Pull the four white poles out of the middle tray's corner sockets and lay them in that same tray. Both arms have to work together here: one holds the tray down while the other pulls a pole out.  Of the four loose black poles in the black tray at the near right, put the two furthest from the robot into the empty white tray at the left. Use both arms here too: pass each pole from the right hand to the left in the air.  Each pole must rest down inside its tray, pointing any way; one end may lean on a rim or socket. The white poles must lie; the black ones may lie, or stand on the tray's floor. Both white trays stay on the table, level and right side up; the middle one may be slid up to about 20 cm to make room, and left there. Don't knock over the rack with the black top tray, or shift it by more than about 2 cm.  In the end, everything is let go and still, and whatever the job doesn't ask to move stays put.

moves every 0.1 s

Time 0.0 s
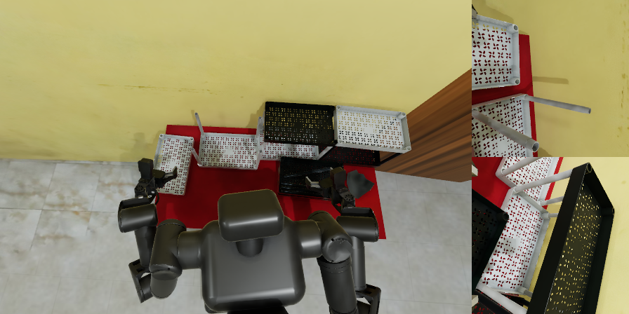C571 R587752321472559576594498535107e592720197 L423755330517559579598496482107e431742213

L508503500499500500460
L515506499497499500460
L526510498496499500460
L533512499495500501472
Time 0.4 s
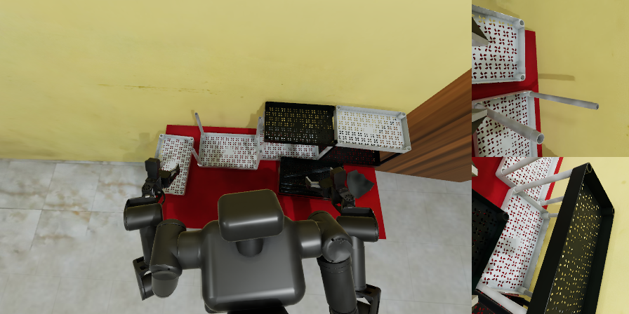C571 R587752321472559576594498535107e592720197 L428757330515562577599497484066e432743214

L534512499495500500484e504504508
L534510499495500500493
L534512498495500501500
L537511500495500501500
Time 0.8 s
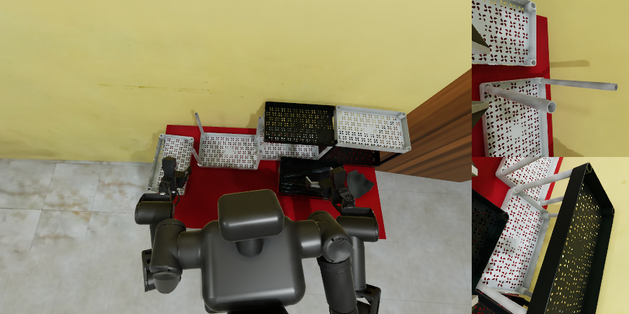C571 R587752321472559576594498535107e592720197 L442764329512570571599497486051e436746218

L526508499496500500500
L526507501497501499500
L529512500495499500500
L536514501495499500500
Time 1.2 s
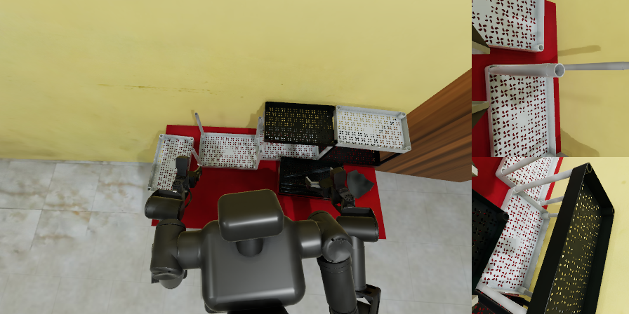C571 R587752321472559576594498535107e592720197 L454768329511573567599497487051e441749223

L523510500495500500500e487501513
L519512503494500500500e487502519
L517518508494498502500e497504523
L525522510494499501500
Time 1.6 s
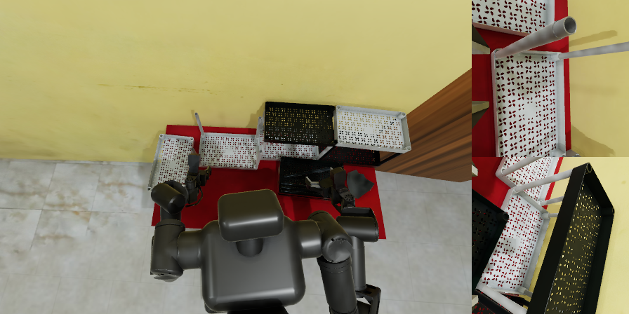C571 R587752321472559576594498535107e592720197 L463774330509578561599497489051e440750229

L520513506497500500500
L518513507497500500500
L520520511495499501500e507503519
L527523513494500501500e508503524
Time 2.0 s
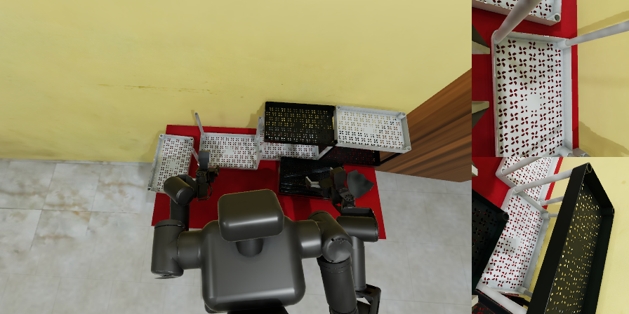C571 R587752321472559576594498535107e592720197 L470780333508581557599497490051e444751235

L517516509496500501500
L518515509496500500500
L520521512495499501500
L525524515494499500500e505500524
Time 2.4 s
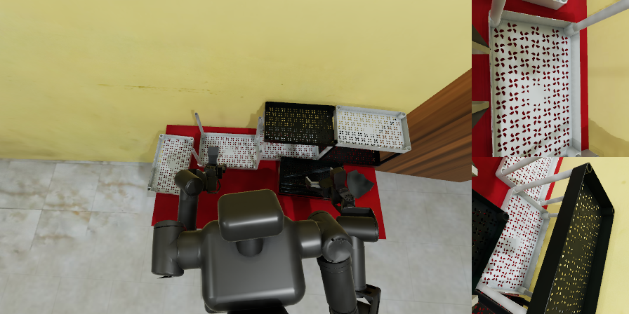C571 R587752321472559576594498535107e592720197 L477788337506585552600498491051e449752242

L517515510496499500500e494499518
L511516511496500501500
L514522516495499502500
L518524519495499501500
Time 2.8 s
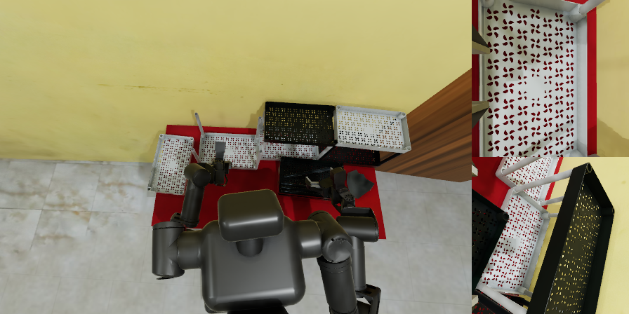C571 R587752321472559576594498535107e592720197 L483796343504589546600499493051e450752250

L513515512497500500500e495497521
L508513511497500501500e490496520
L505516512497500502500
L508513511497500501500
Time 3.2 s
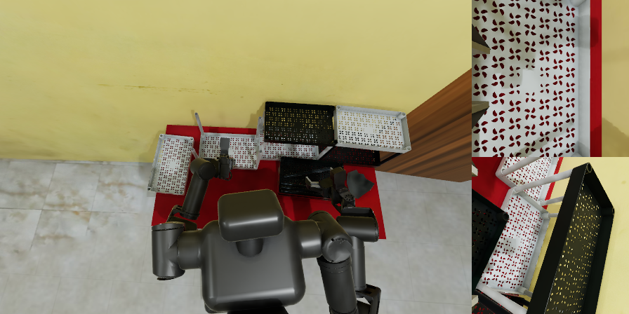C571 R587752321472559576594498535107e592720197 L488804348503591541600499494051e448750259

L507510509497499500500
L506508508e491495516
L504507507499500500500e486494516
L499506504
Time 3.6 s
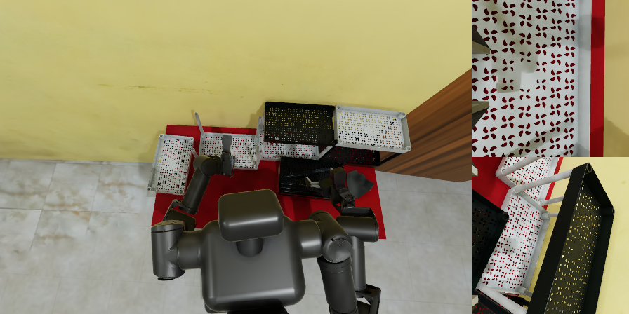C571 R587752321472559576594498535107e592720197 L490807351503592539600499495051e447749264

L502504503499500501500
L502504503
L503503504e491495511
L503504503499500500500e488494512
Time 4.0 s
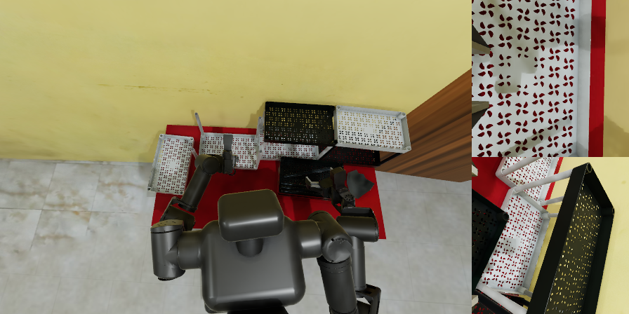C571 R587752321472559576594498535107e592720197 L491808352503593538600498495051e446748267

L500505503
L501503503
hold
Le496498504
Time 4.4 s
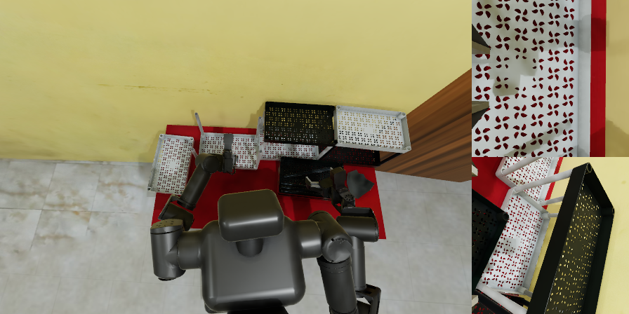C571 R587752321472559576594498535107e592720197 L491809353503593537600499495051e444747270

Le496498503
hold
hold
hold
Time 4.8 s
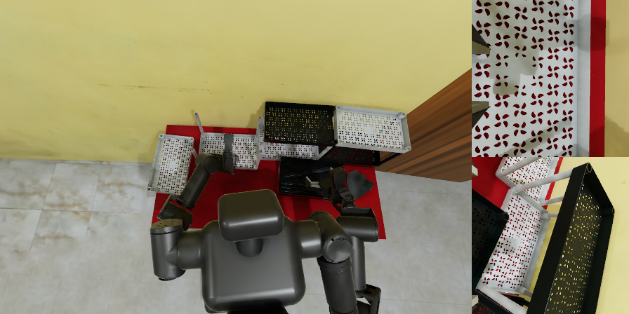C571 R587752321472559576594498535107e592719197 L492809353503593537600499495051e443746270

R495503497501499500460 L499505499
R491506495501499501460 L499510499
R493507494499500501460e509483492 L500508498
R493506495500499501467e515479492 L500507497
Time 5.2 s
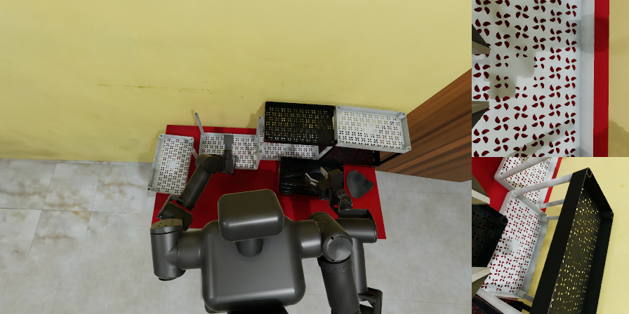C571 R585753320471557577593498536061e593715194 L491812353502593537600499495051e443746270

R490507493500498500481 L500508497e492497504
R488510491500499501490 L500509495e490496504
R488508492501498501500e511479493 L499509497
R489509491e517476495 L500509496
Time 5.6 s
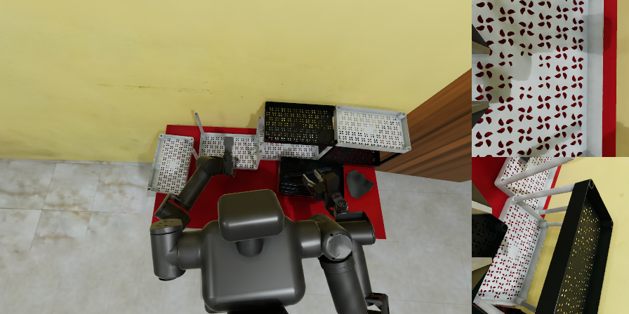C571 R581755318470555578593498538047e596709192 L491815352502593537600499495051e441746270

R491509492499498501500 L500506497
R490508493 L500504495
R489507493501498501500e511485499 L500503493
R488508492e515482500 L500503492e493499499
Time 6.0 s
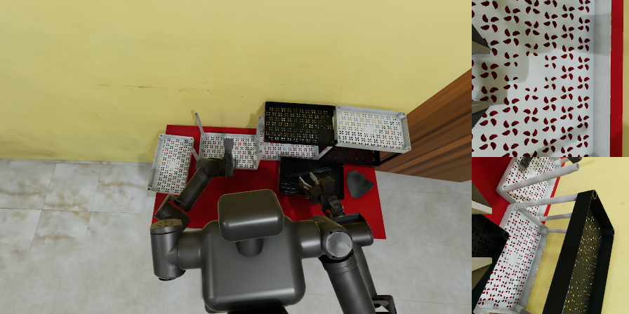C571 R577757316468554578592499539047e599703191 L491817350503593537600499495051e440746269

R488511490500498501500 L500503492e492498499
R487509492 L500503493
R488508492500499501500 L501502493
R488507493501498502500e510491502 L500502490499499500500
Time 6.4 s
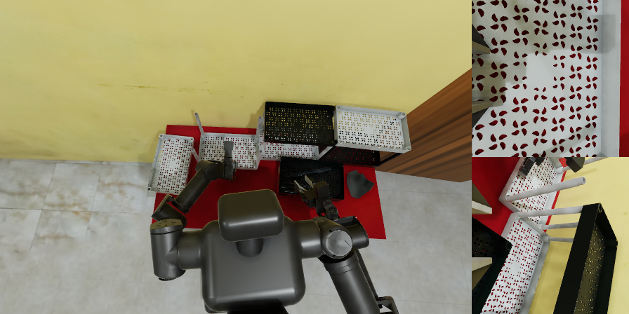C571 R572760313465552578591499541047e601700190 L491818347502593537600499495051e438746268

R489509492e513490504 L500501488
R488510491500498501500 L500501487500498500500
R488508492 L500501488
R488508492501499501500 L500501488e493500493
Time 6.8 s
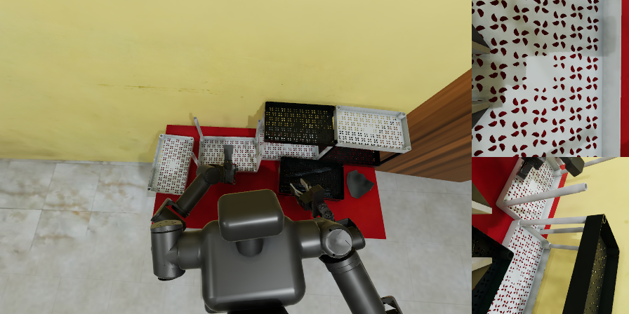C571 R567763310463551578590499543047e604698191 L491818343501593537600500498051e437747264

R488508493501498501500 L499500489500499500500e492500494
R489509492501498501500e504499502 L500501487
R488507493e504499502 L501501486500499500500
R488509492500499501500 L501501485
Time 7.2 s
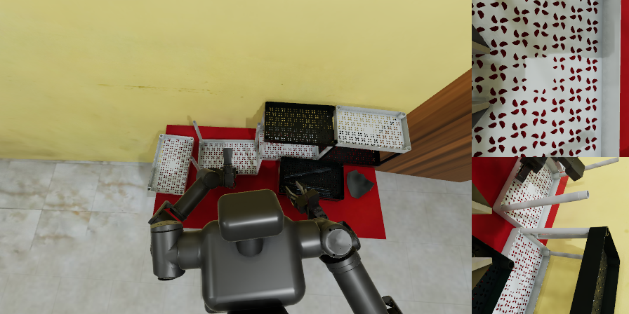C571 R563766308461549578589500545047e604698191 L490818338500593537600500499051e434747261

R488508492501498502500 L501501485499499500500
R488508493 L500501486
R488507493501499501500 L501501487500499499500
R488506494502499501500 L500500487
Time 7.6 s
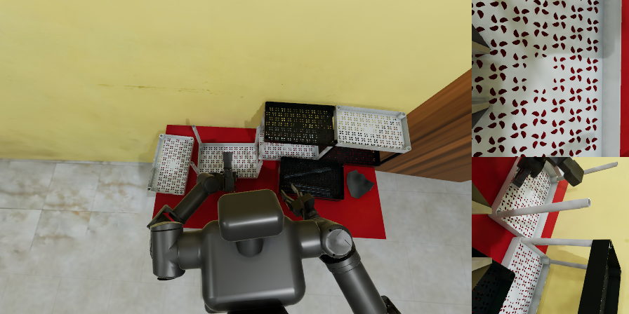C571 R558769305458547578588500547047e603699191 L490818333500593537600500501051e433748257

R489508493501499501500 L500500486
R488508493501499501500 L500501486
R488507494501499501500 L501501486
R488507494501499501500 L501501486499499500500
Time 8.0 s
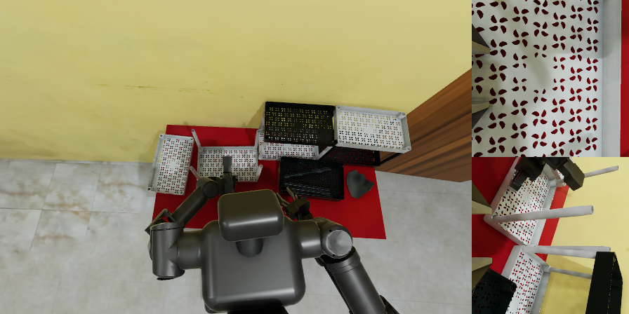C571 R553772302456545578587500549047e602701191 L490818328500593537600500501051e432748253

R489506494501499501500 L501500486
R489507494501499501500e502504503 L501500486
R489507494501499501500e502505503 L501501486
R488507493501498501500 L501501486
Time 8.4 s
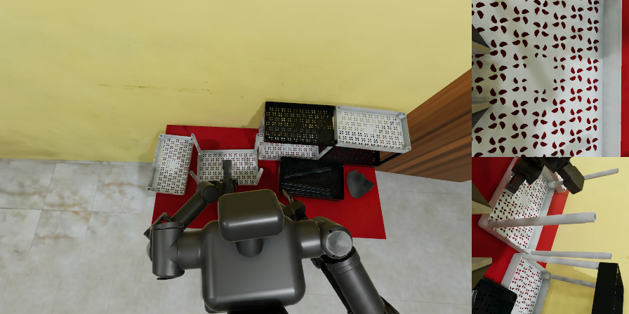C571 R549774299455543578586500550047e602702192 L490818323500593537600500502051e431748249

R488507493502498501500 L501501486
R488507493 L501500486
R488508494501499501500 L501500486
R488507495501499502500 L501501486
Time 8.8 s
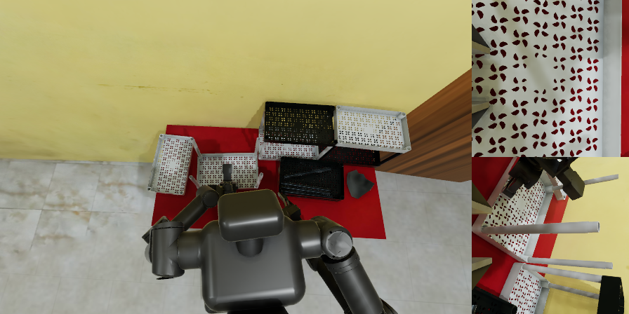C571 R545777297453542578585500552047e601704192 L490818319500593537600500502051e430748246

R489507495501499501500 L501501486
R488507495502499501500 L501501485
R488507495502499501500 L501500485
R489508495501499501500e502507505 L501501486
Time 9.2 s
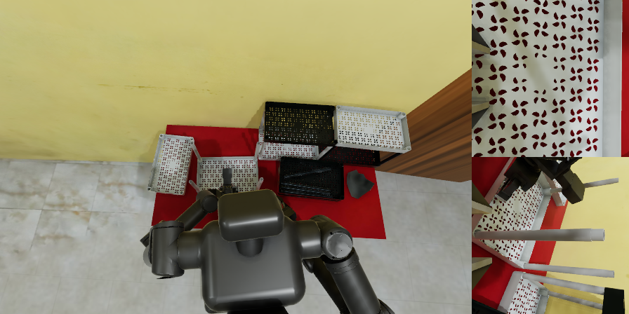C571 R540780295451539578584500554047e599707193 L491818313499593537600500502051e428747242

R490506496e503507505 L501501488e501500487
R493504497501498501500 L501500492e502501490
R494503500 L502500494
R494505502 L501500495
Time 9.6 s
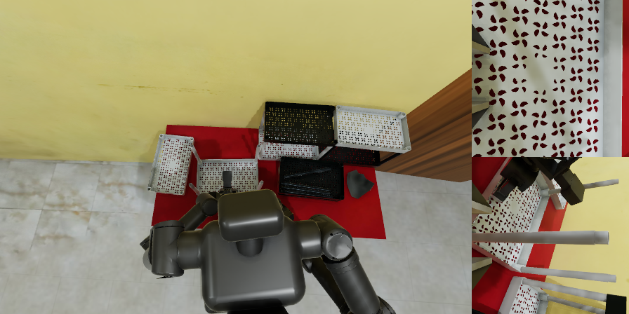C571 R537781294449538578584500555047e600709194 L490819310499593537600500502051e428747239

R493505502501499501500 L501501494
R494506501 L501501495
R494505501501499500500 L502501495
R494504502 L502501495
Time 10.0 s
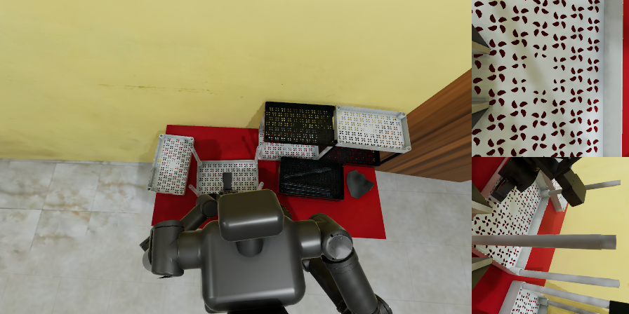C571 R535784295448537577583500556047e599712195 L491819308499593537600500502051e428747237

R495503502501499501500 L501501495
R495503501e503506506 L501501495
R495503501 L501501495
R496503501 L502501495
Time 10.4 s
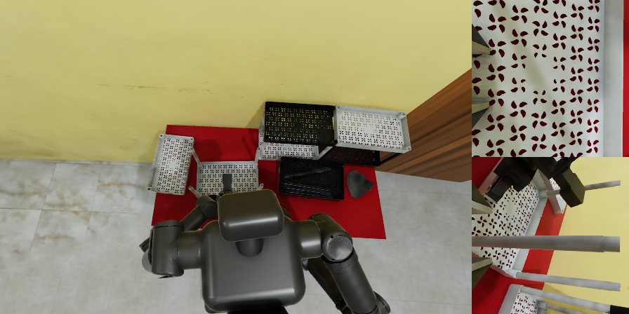C571 R533785295447535577583500556047e599714197 L490819307499593537600500502051e428747236

R498503501 L501500497
R498503502501499500500 L501500498
R497503503
R497502503 L501501498
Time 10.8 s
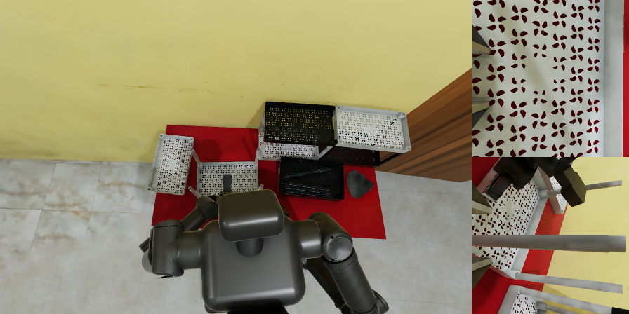C571 R533786296447535577582499557047e599716198 L490819307499593537600500502051e428747236

R497502503 L501501498
R496504503 L501501498
R496504503500499501500 L501502498
R497503502e503504505 L501502498
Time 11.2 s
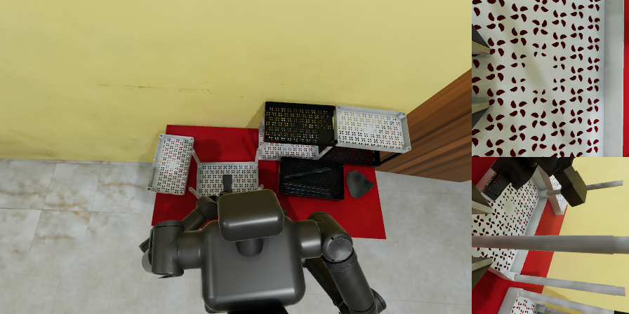C571 R532787297446535577582500558047e598717199 L491820306500593537600500502051e428747236

hold
hold
hold
hold
R498501504
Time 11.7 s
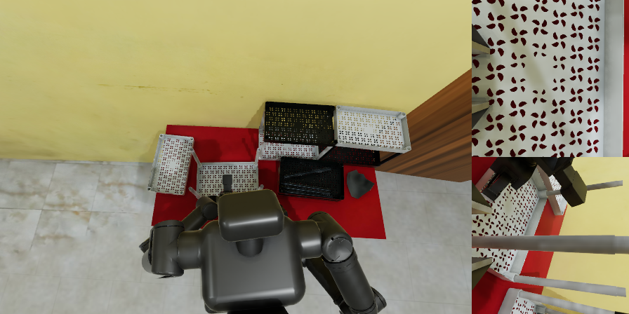C571 R531787298446534577582500558047e599718200 L491820306500593537600500502051e428747236

R497503508
R496505511 L501502499
R494505512 L500502499
R494505513 L500503499
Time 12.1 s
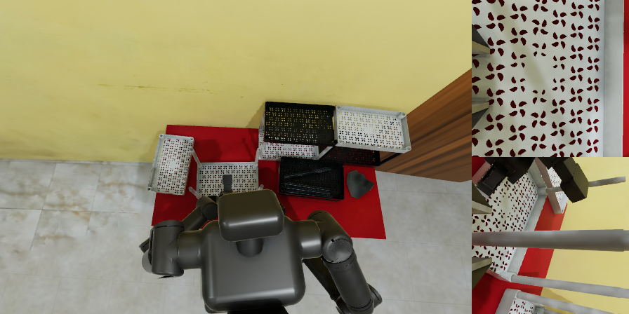C571 R530789301446534577582500558047e598721202 L491820306500593537600500502051e428747236

R496504509 L500503499
R496503508500500501500 L500503499
R496504508 L500503499
R497503506500500501460e502506507 L500503499
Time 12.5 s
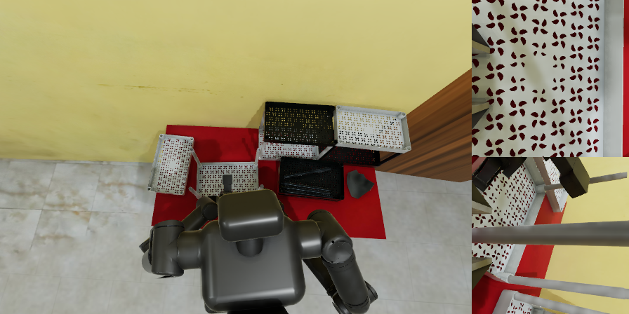C571 R528790305446534577582501558041e597725204 L491820306500593537600500502052e428747236

R498501502500500500460e504502505 L500503499
R499500500500500500466 L499503499
R500500499500500500484 L499503499
R500500499500500500484 L500502499
R499500500500500500484 L500502499
R499495500 L499503499
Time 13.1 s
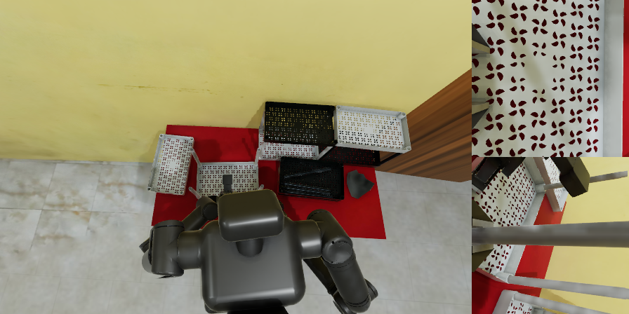C571 R528791306446534577582501557017e597725205 L491820307500593537600500502052e428747236

R500490500 L499503499
R500491499 L500502499
R499487501 L499502499
R498484503 L498503499
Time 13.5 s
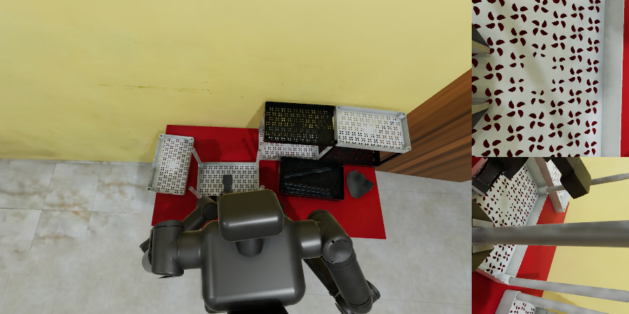C571 R529790305446536576582501558017e598723204 L492820307500593537600499502052e428747236

R498482503 L498503499
R498482504503500502490 L497504498
R498483504503500502490 L497504498
R500491501 L498503499
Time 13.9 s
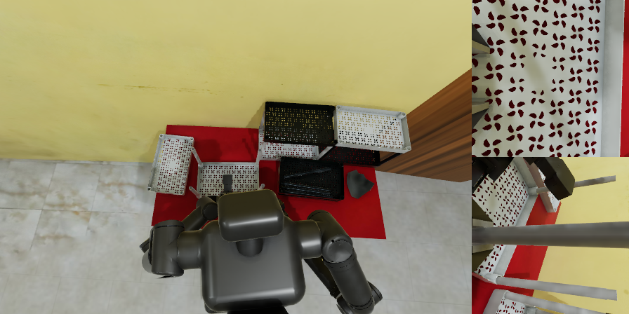C571 R528784306446533577582501557017e599722203 L491820307500593537600499502052e428747236

R501493500 L498503499
R501494500 L498503498
R501494500 L498503498
R501496500 L498503499
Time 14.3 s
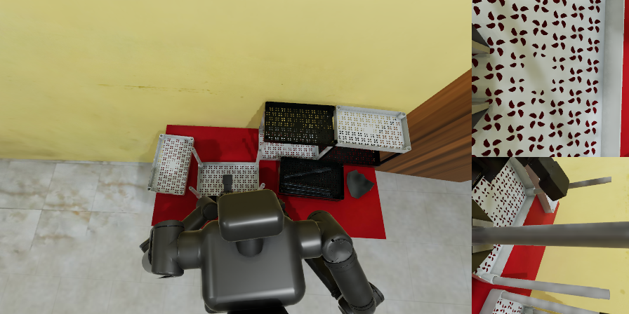C571 R528782306445533577582501558017e600721202 L491820307500593537600499502052e428747236

R501496500 L498503499
R501496500 L498503499
R501495500 L498503498
R501495500 L498503498
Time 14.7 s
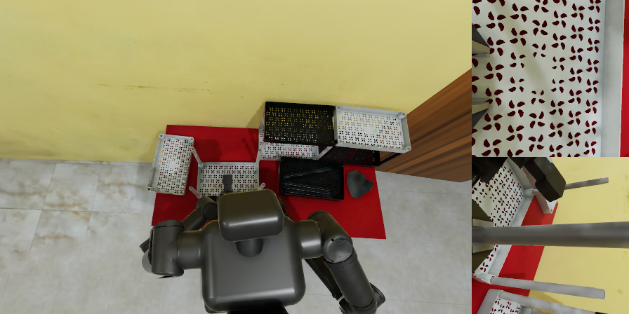C571 R528780305445533577582501558017e600720202 L491820307500593537600499502052e428747236

R502495500 L498503499
R502495501 L498503499
R502495501 L498503498
R501495500 L498503499
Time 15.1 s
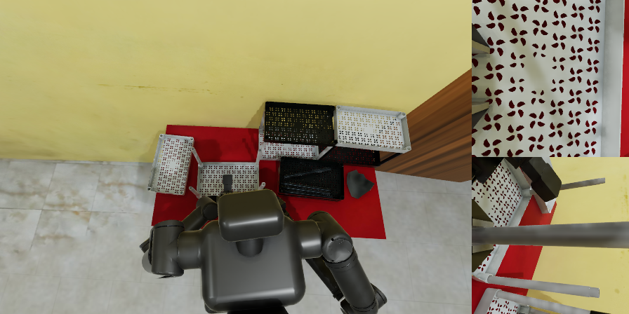C571 R528778306445533577582501558017e601719201 L491820307500593537600499502052e428747236

R501496500 L498503499
R501498500 L498503498
L498503498
L498503499
L498503499
L498503498
L498503498
L498503499
L498503499
L498503498
L498503498
L498503499
L498503499
L498503498
R496504501494501503490 L498497498
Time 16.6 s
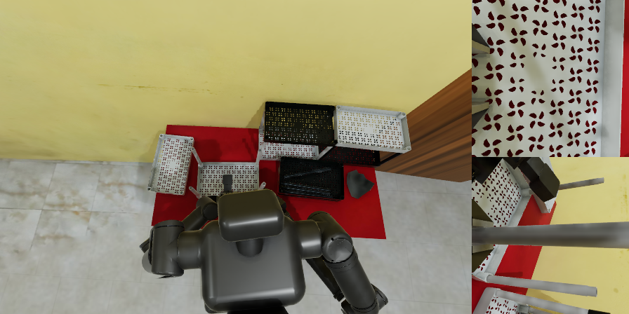C571 R528778305446534577582502557017e600719201 L491820306500593537600499502051e428747236

R493507502488503507490 L498492499
R489506503486504509490 L498488500
R487507503486504509490 L499484503
R490502503492503506490 L499489502
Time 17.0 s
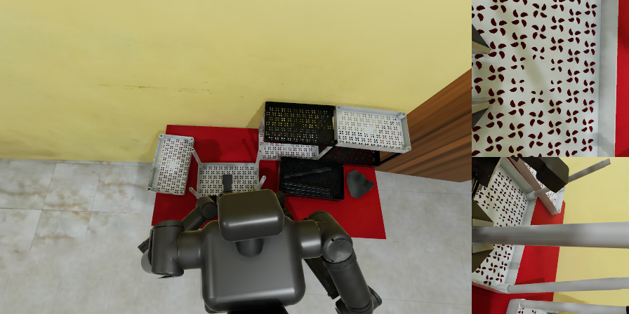C571 R525782306446543572584521551017e597721201 L491816305500593536600500502051e427747235

R491502503491503506490 L498489501
R489507502486505509490e493509505 L495487499
R492502504492504506490e499508507 L496490501
R491503503492503505490 L495491500e499499493
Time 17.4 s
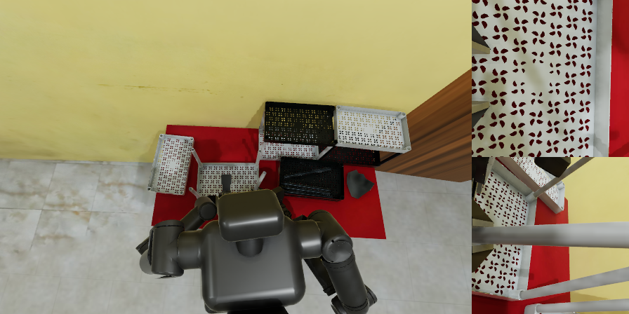C571 R522784307446549568584535541017e594724202 L490813304500593536600500502051e426746234

R489508501487505507490 L493489498e498498491
R492503504492504505490 L495491500
R493503505492505505490e498509508 L494491499
R491507504487507507490e496512511 L493488497
